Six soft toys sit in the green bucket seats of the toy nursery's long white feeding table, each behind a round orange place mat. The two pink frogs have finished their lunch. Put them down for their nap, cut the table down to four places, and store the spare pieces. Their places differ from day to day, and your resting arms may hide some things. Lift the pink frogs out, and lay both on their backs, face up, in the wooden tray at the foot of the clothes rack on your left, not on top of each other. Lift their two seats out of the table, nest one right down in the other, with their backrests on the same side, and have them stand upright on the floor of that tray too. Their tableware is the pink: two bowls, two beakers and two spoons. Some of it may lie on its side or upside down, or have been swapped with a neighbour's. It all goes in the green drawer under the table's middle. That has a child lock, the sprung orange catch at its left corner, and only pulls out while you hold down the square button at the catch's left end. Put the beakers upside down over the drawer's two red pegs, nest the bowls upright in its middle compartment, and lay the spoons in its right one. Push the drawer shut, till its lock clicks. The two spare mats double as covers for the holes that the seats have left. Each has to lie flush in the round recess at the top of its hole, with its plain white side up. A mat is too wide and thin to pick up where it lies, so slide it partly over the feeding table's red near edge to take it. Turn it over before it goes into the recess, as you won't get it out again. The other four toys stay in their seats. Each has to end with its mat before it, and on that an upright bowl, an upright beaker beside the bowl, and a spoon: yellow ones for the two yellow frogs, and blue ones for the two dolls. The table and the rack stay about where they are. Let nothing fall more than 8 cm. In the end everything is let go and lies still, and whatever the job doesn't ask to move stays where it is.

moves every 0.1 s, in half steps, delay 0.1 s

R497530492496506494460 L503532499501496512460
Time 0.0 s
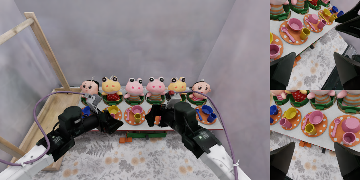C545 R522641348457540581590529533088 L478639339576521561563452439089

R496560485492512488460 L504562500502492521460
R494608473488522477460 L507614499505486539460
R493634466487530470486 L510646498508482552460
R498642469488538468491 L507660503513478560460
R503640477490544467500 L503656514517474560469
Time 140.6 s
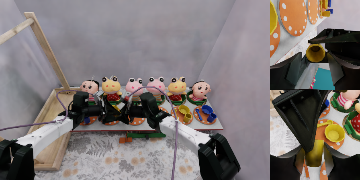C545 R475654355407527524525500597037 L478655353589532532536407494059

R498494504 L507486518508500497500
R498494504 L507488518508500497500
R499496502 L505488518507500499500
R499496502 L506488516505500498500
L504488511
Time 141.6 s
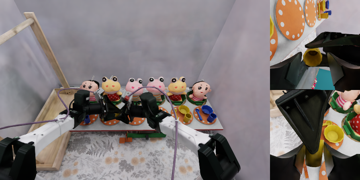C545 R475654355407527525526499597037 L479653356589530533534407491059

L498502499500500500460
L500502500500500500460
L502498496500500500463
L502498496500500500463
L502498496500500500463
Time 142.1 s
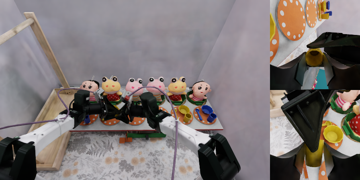C545 R475653355407526526526499596037 L479654356589530534535407492037

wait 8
R499502497498500499518
R499502497498500499518
R501502498498500499517
L495498502
R506498507 L489500504
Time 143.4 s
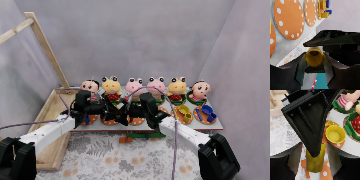C545 R474654354407527524525500597054 L481653355589530533535407492037

R506496507 L490502507
R504496506 L491504505
R502496505 L494504504
R501496503 L494504504
R530496496 L495504502
R560496487 L497504503
R608494478498516499500 L497504501
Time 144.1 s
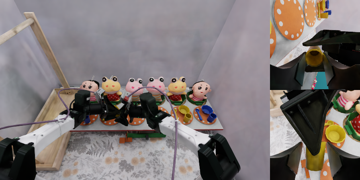C545 R475654354407527525526500597054 L480653355589530533535407492037

R641484468496530498500 L498504499
R659474465493548495500 L496506500505502509490
R669472469492564494500 L493506501507504518490
R676488477484578491500 L488508503514506537490
R684506478476584490500 L483502508521508551490
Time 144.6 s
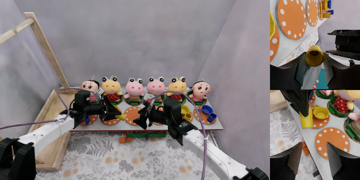C545 R503648349416527547548498587054 L479654355588533534539408490037

R688518480470588489500 L480502511529512569490
R691524479467590490500 L473518506529514583490
R690530474465590491500 L472538499527516593490
R690530470466588492500 L467556494522516599490
R684522469468586493500 L459562495521512601490
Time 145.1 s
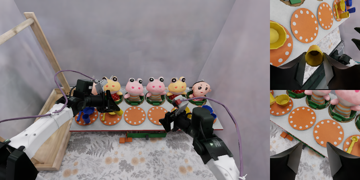C545 R539644346452535580586501551054 L476649360573555541568434468037

R675506470475582493500 L454554500522510599490
R649492474481570494500 L456544500522510590490
R631490475485560495500 L458532506519508581490
R599492478488546497500 L463526505515506566490
R579494484490538498500 L469522506512504553490
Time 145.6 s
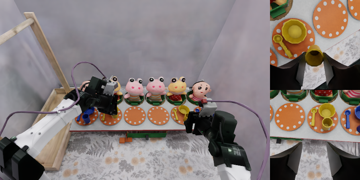C545 R570645341495548588600501505054 L471654360542577548587480456037

R545492491495522498500 L479516504506502536490
R525492498496514498500 L488510503503502523490
R513492501498508499500 L497506503501502513490
R508490501 L504506502499502508490
R507488503 L506504501498502505490
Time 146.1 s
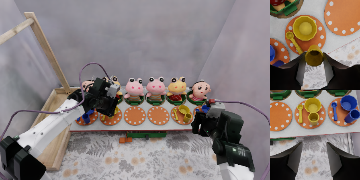C545 R577645339505551586600499494054 L467656360529581551589497454037

R507486503 L509504500498502505490
R505488504 L509504500
R503492503 L505504498
L501504498
hold
